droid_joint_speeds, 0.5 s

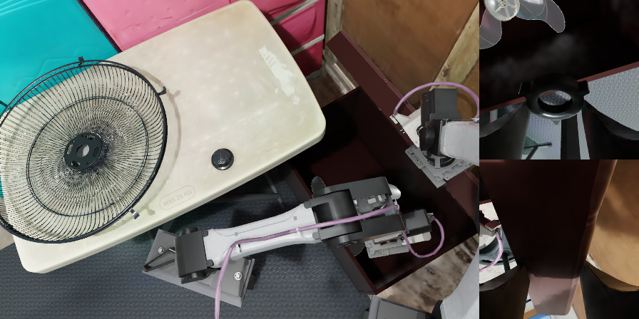R joints 12 118 58 -19 20 -37, 346 -241 659, 26 -31 -92, 66 -63 40, 48. L joints -61 171 95 -2 -1 4, 204 -130 405, 11 -17 -98, -90 -43 -3, 53. Camera -1 2 1473, 30 26 -92, 30 -94 -17

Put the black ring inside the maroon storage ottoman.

[0.00, 0.00, 0.00, 0.00, 0.00, 0.00, 0.51, -0.01, 0.45, 0.52, 0.35, 0.02, -0.04, 0.86]
